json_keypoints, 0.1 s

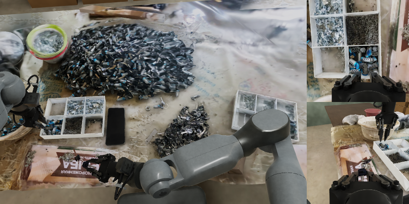R 322 279 110, 30 79 -53, 94 -35 0, 21. L 510 468 68, 0 0 -100, -100 9 0, 22. Camera 127 61 931, 46 -5 -89, -11 -99 0
{"right": {"points": [286.1, 183.7, 173.1, 302.8, 286.2, 109.5, 341.5, 271.5, 109.5]}, "left": {"points": [510.0, 468.3, 187.7, 489.2, 470.0, 67.6, 531.3, 466.2, 67.7]}}

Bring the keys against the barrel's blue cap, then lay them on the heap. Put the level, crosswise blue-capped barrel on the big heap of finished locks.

{"right": {"points": [285.8, 183.7, 172.8, 312.6, 282.4, 109.2, 331.3, 275.3, 109.2]}, "left": {"points": [510.3, 469.2, 181.8, 489.8, 470.9, 61.7, 530.8, 467.3, 61.8]}}
